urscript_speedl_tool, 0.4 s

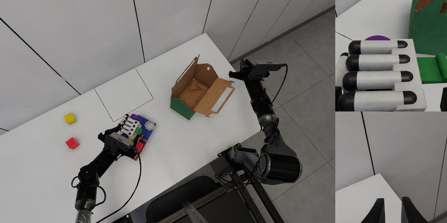R 327 758 474, -8 27 96, 99 9 5, 13. L -160 804 173, 42 49 76, 88 -1 -48, 84. Camera 1038, 0 95 31, 100 0 0

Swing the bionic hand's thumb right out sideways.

speedl(in_tool([-0.031, -0.104, -0.036, 0.14, -0.14, 0.24]), a=5) # right
rq_move(209) # right
speedl(in_tool([-0.001, 0.002, -0.033, -0.01, 0.00, -0.01]), a=5) # left
rq_move(40) # left
